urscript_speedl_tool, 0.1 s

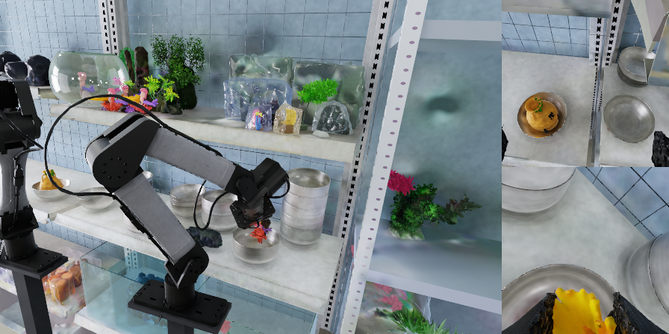R 28 400 765, 8 65 76, 89 -38 24, 38. L -665 191 911, 25 53 81, 95 2 -31, 94. Camera 507, 2 31 95, 100 -5 0

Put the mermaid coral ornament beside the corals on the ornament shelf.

speedl(in_tool([0.000, 0.000, 0.000, 0.00, 0.00, 0.00]), a=5) # right
rq_move(255) # right
speedl(in_tool([0.000, 0.000, 0.000, 0.00, 0.00, 0.00]), a=5) # left
rq_move(0) # left
